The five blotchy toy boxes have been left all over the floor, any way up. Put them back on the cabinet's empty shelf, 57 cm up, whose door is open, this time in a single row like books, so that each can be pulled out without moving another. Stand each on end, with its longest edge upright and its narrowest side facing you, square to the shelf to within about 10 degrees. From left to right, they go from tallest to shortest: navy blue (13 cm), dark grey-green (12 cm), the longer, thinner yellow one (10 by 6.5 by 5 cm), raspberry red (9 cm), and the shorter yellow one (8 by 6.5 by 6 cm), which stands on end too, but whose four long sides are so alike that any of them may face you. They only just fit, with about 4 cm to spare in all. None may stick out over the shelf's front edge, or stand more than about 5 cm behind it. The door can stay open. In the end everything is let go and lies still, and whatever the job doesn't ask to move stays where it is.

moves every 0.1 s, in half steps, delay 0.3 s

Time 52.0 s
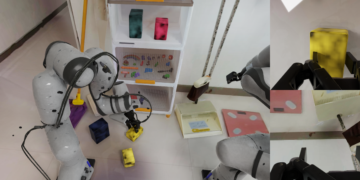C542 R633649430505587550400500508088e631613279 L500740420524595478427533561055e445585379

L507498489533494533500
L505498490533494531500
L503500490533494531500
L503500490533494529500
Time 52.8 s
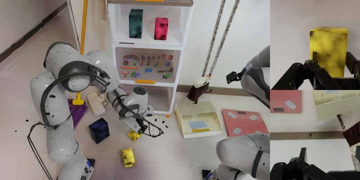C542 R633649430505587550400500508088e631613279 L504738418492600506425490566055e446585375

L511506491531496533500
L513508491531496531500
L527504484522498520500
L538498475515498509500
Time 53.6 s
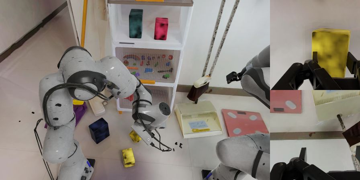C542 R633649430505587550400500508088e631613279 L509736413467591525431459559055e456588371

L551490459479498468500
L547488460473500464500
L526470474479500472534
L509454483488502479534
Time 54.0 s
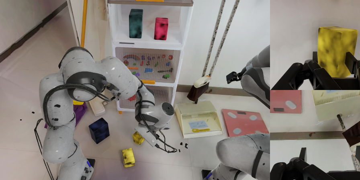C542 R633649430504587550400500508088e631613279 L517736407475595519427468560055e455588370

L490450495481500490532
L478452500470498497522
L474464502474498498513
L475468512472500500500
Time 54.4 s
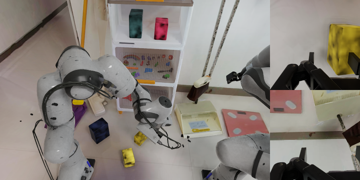C542 R633649430505587550400500508088e631613279 L521733405483598510424481562076e453587371

L479472510472500502500
L483474508472500504500
L491478507482500502500
L493482509484500501500
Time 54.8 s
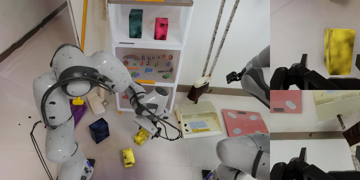C542 R633649430505587550400500508088e631613279 L516730407482598494424490564089e449586372

L493484507484500503500
L491486509482498504500
L491488513480498504500
L491490515482498504500
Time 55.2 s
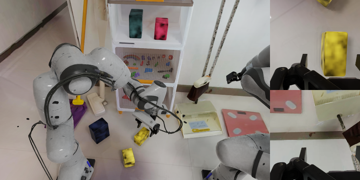C542 R633649430505587550400500508088e631613279 L515727407480597484423495564089e449586374

L495494512488500503500
L499496510494500501500
L500498504
hold
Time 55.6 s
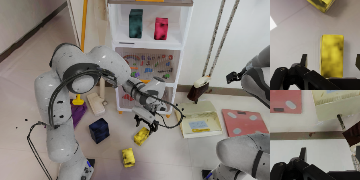C542 R633649430505587550400500508088e631613279 L513725409478594475423499564089e450586376

hold
L498498504
L500498504
L500498502
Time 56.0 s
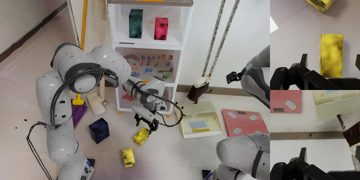C542 R633649430505587550400500508088e631613279 L513726409478594474423500564089e450587376

hold
hold
hold
hold
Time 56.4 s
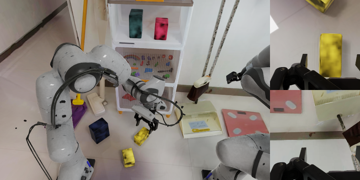C542 R633649430505587550400500508088e631613279 L513725409479594473423500564089e450587376

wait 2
L490528503
L482556506500502502500
L482558506
L486570501
L490576497
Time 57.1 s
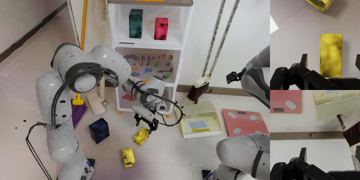C542 R633649430505587550400500508088e631613279 L512727409478594473423500564089e451587377

L493566493
L495556492
L498538496
L498522498
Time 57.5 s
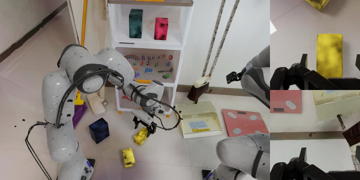C542 R633649430505587550400500508088e631613279 L510736409476593473424499564089e456590379

L500512500503500494460
L500508500503500494460
L500506498501500494460
L498506498502500496460
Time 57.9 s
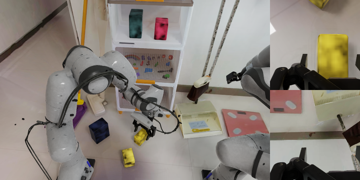C542 R633649430505587550400500508088e631613279 L510740409476593473424499565087e459591381

L496504498502500496460
L496502498502500498460
L498500496502500498460
L498500496500500500460
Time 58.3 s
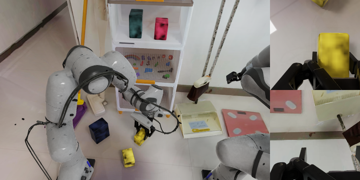C542 R633649430505587550400500508088e631613279 L510741409477594473424500565048e459591381

L498500496500500500460
hold
hold
hold
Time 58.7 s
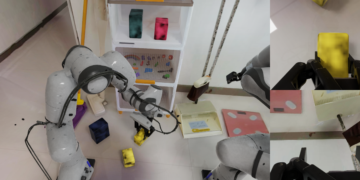C542 R633649430505587550400500508088e631613279 L510741409478594474424500565048e458591380

hold
L498468498508498497490
L500436500516494495490
L501390506529490489490
L503350514541486484490
L501324516547484482490
L499316514548484480490
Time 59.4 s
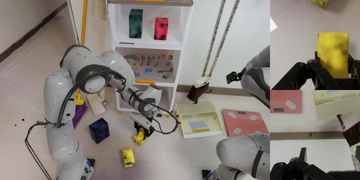C542 R633649430505587550400500508088e631613279 L510737409480595477423499564048e452588378

L495316516548482478490
L490322519548482480490
L486324523549480482490
L485326531549478482490
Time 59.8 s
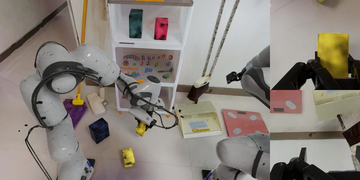C542 R633649430505587550400500508088e631613279 L513713411491600498419494558048e432582368

L487326537549478482490e373518429
L487326539551478482490e390524433
L488326543551478482490
L490326543549476482490
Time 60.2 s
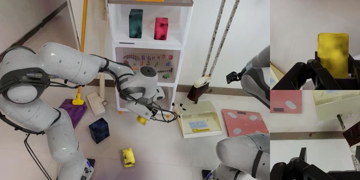C542 R633649430505587550400500508088e631613279 L514690414501598520415490551048e412581357

L492324547548476480490
L496320551548476480490
L499318552550476480490
L498364542537480487490
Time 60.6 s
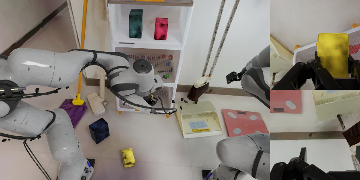C542 R633649430505587550400500508088e631613279 L513667417508590542410488543048e399585347

L500362542535478485490e500512458
L502354548537478483490e508510457
L503332554544476480490
L505318556548476480490
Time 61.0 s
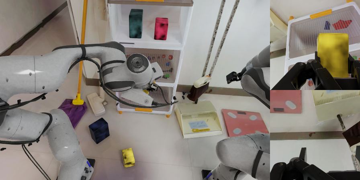C542 R633649430505587550400500508088e631613279 L513648422513579559407488535048e394588339

L502358542535480483490
L502358542535480483490
L502350550538478481490
L503328558544476478490
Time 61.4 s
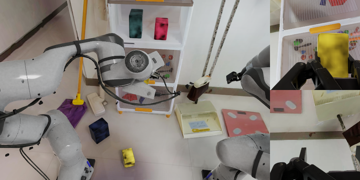C542 R633649430505587550400500508088e631613279 L514628427514565575404490527048e395590333

L504362546534480481490
L506358548534482479490e542496478
L507348556538482477490
L506372548530486479490
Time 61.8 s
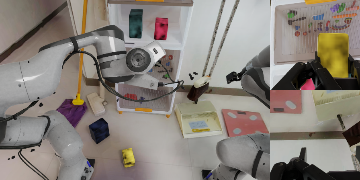C542 R633649430505587550400500508088e631613279 L514611433512550586402492519048e398591329

L505406534521488484490
L504438522511492487490
L505452516509494489490
L505456516507494489490
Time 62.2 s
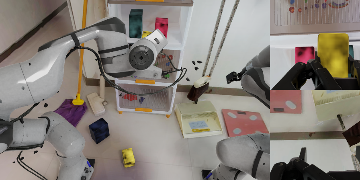C542 R633649430505587550400500508088e631613279 L514598438510538592401495513048e401592325

L505458516507494489490
L505466514505496492490
L505478512502496496490
L505490508
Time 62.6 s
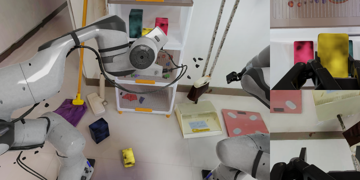C542 R633649430505587550400500508088e631613279 L514595438510535593401498512048e402591325

L502498504
hold
L496502498
L494502497
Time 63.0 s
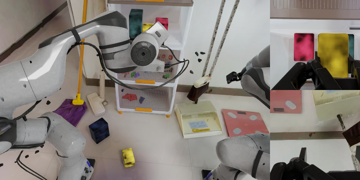C542 R633649430505587550400500508088e631613279 L516592440510534594401500511048e404591326

L495502494
L497502494
L497500494
L497500494
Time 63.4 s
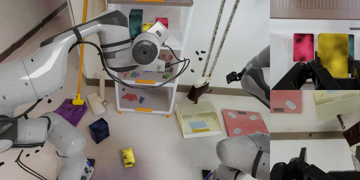C542 R633649430505587550400500508088e631613279 L515592440509534593400500510048e404590327

L498500496
L498500496
L507502511
L516506527
L519506555
L521506580
L523506600
L523506604
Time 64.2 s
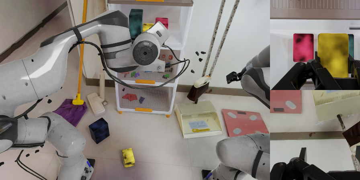C542 R633649430505587550400500508088e631613279 L515593441508534594400498509048e405589328

L523504584
L522502572500504496490
L521500560500504496490
L519498555502504496490
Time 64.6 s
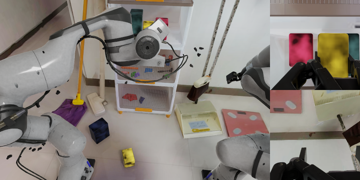C542 R633649430505587550400500508088e631613279 L516594453507534594400498508048e410587332

L516498551500504496490
L514498543500504496490
L509502537
L507506534
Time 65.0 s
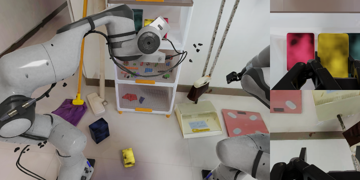C542 R633649430505587550400500508088e631613279 L518594459507534594400498509048e413585336

L505510530
L503512530
L500514528
L500514526
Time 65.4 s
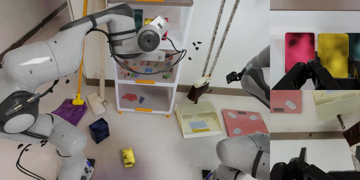C542 R633649430505587550400500508088e631613279 L518595463508534594400498509048e414584337

L502512520
L501510516
L501508514
L501508512
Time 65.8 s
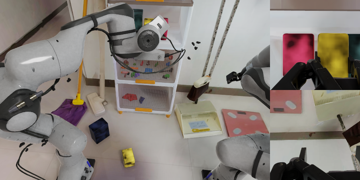C542 R633649430505587550400500508088e631613279 L518596465508534594400498509048e415584338

L501508512
L501508512
L501508508
L500504502
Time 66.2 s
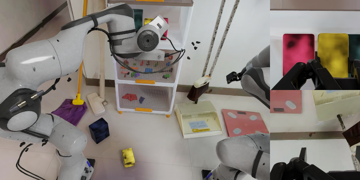C542 R633649430505587550400500508088e631613279 L518596465509534594400499510048e415584338

hold
hold
hold
L500500498500500500521
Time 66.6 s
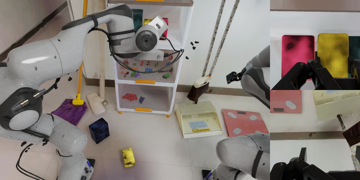C542 R633649430505587550400500508088e631613279 L518597467510534593401500510047e416584339

L500500498500500500521
L500500498500500500521
L498500498500500500514
L498500498500500500505
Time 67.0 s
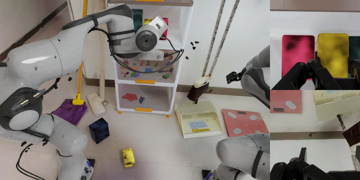C542 R633649430505587550400500508088e631613279 L518597467510534593401500510054e416584339

hold
hold
hold
hold
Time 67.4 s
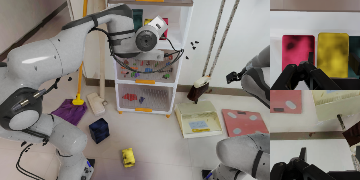C542 R633649430505587550400500508088e631613279 L518597466510534594401500510068e415584338

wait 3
L497504470
L495508444
L494508436
L493510440
L488512455
L489512471496496500460
L492512483496496500460
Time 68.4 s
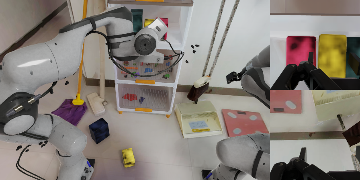C542 R633649430505587550400500508088e631613279 L518597460512533594401500512068e413585335

L495512490496496500460
L499510492496496500461
L499508492496496500471
L501506492496496500481
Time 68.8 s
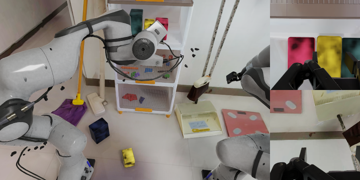C542 R633649430505587550400500508088e631613279 L517598457511532594401500512046e411586333

L501504494496496500491
L502502496
hold
L502496500
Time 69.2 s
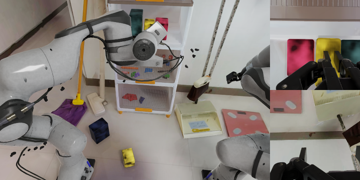C542 R633649430505587550400500508088e631613279 L517599457510533594401500511016e411586332

L502494502
L502494502
L502496502
L502498502
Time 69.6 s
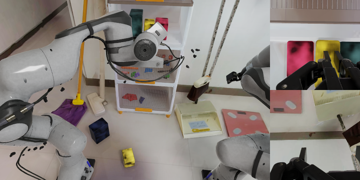C542 R633649430505587550400500508088e631613279 L517599456509534594401500510016e411586332

L506500520
L507502532
L508502543
L506500542
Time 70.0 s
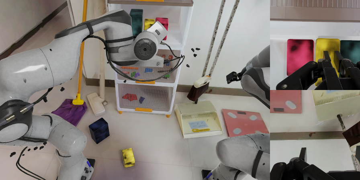C542 R633649430505587550400500508088e631613279 L517598456509534594400500510016e411586333

L504498544
L503496540
L503494540
L503494540504504502500
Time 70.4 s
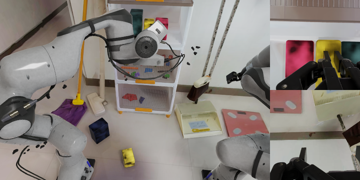C542 R633649430505587550400500508088e631613279 L517599459509535593400501509016e413585335

L505494540504504502500
L505494540504506502500
L505494538504506502500
L505494532504506502500
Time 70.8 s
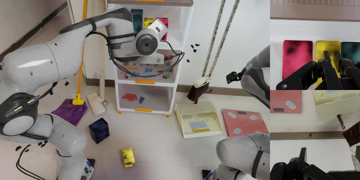C542 R633649430505587550400500508088e631613279 L517599463508536593400501508016e414585336

L504492526504504502500
L504492520506504503500
L504492518506504503500
L504494518506504503500
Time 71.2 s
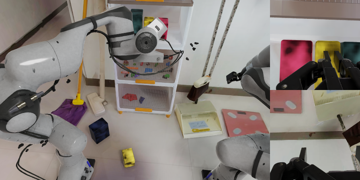C542 R633649430505587550400500508088e631613279 L517599465508536593400501508016e415584337

L504494518504504502500
L503496516
L503498512
L503498506
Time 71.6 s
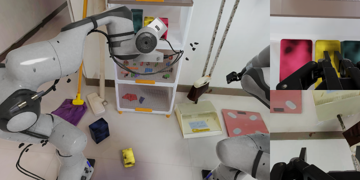C542 R633649430505587550400500508088e631613279 L517599466509535593400500509016e415584338

hold
hold
hold
hold
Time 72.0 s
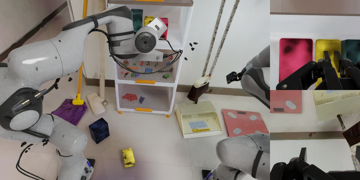C542 R633649430505587550400500508088e631613279 L517599467509534593400500510016e416584338

hold
L495506470492498505500
L493512442485496507500
L489528419477494510500
L484540403473492510500
L479550395471492513500
L479542420479494510500
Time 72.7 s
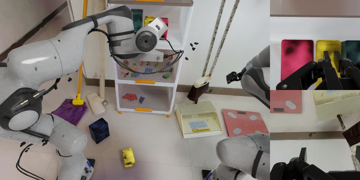C542 R633649430505587550400500508088e631613279 L518600464508539592400499509016e415584338

L476554426477492510540
L472568426475490510540
L469584420471490511540
L474568432477492508540
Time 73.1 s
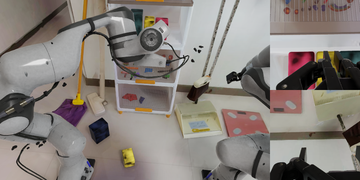C542 R633649430505587550400500508088e631613279 L517604453504549587400496507019e412585337

L472572432477492508540
L468576431475492508540
L467588423471490509532
L470570434477492508523
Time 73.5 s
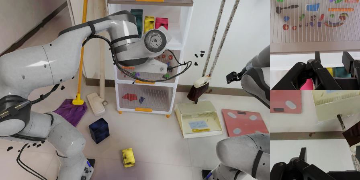C542 R633649430505587550400500508088e631613279 L516613445499558581400493504057e410585337

L470572434479492508513
L468578434476490506500e488508481
L466590429472490506500
L469574440478492506500
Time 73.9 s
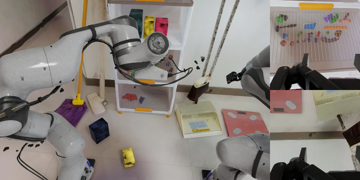C542 R633649430505587550400500508088e631613279 L514623438495567574400491501089e410585337

L467574441478490506500
L466580435476490504500
L466590427472488502500
L469572438478490502500
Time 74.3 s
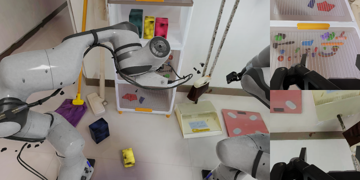C542 R633649430505587550400500508088e631613279 L512633432491574566401489499089e410585336

L467574439478488502500
L466580437476486500500
L464590429472484500500
L469574440478488500500
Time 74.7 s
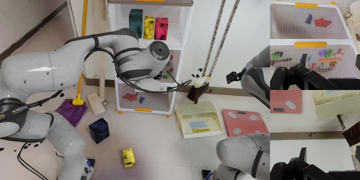C542 R633649430505587550400500508088e631613279 L510643426488581557401488497089e409585337

L467574441478488500500
L467580439476486498500
L464590431472484496500
L469572442478488498500
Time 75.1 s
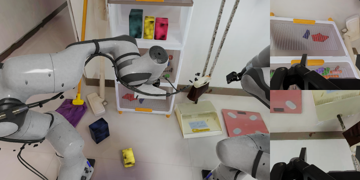C542 R633649430505587550400500508088e631613279 L508653420486587548401487494089e409585337

L469574442478488498500
L473578438475488494500e481506490
L470590432473486492500e481506492
L475572446479488494500
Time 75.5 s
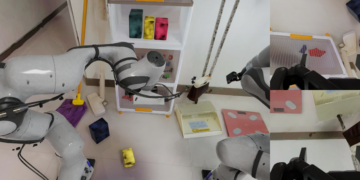C542 R633649430505587550400500508088e631613279 L504663414484592537401487490089e408585338

L471572446479490494500
L471576440477488492500
L470586432473488490500
L473568444479490492500
